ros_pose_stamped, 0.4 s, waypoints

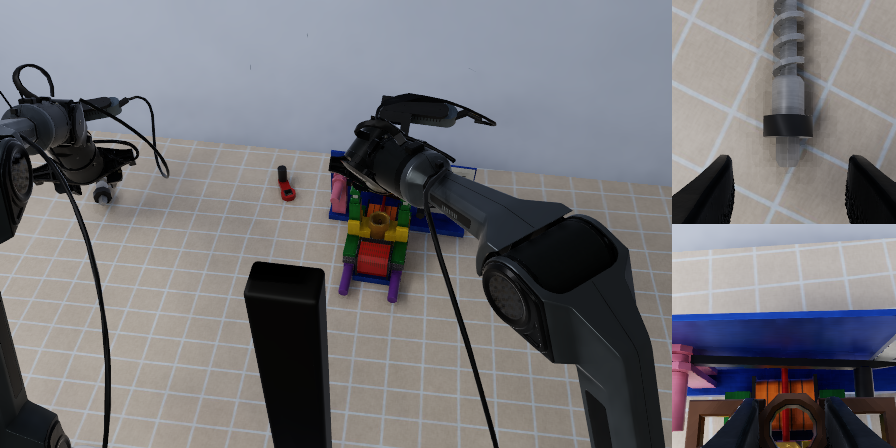R 470 -24 141, 63 -3 -78, -5 -100 0, 30. L 469 435 67, 40 20 -89, 45 -90 0, 47. Camera -191 -49 766, 67 10 -74, 15 -99 0
right_pose: {position: {x: 0.4696, y: -0.0243, z: 0.1411}, orientation: {x: 0.942, y: -0.023, z: 0.335, w: 0.006}}
right_gripper: {position: 0.0297}
left_pose: {position: {x: 0.4694, y: 0.4349, z: 0.0674}, orientation: {x: -0.947, y: -0.223, z: -0.225, w: 0.051}}
left_gripper: {position: 0.0467}

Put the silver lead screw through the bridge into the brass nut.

right_pose: {position: {x: 0.4709, y: -0.0222, z: 0.1366}, orientation: {x: 0.944, y: -0.023, z: 0.328, w: 0.008}}
right_gripper: {position: 0.0166}
left_pose: {position: {x: 0.4694, y: 0.4348, z: 0.0669}, orientation: {x: -0.947, y: -0.222, z: -0.227, w: 0.053}}
left_gripper: {position: 0.0479}
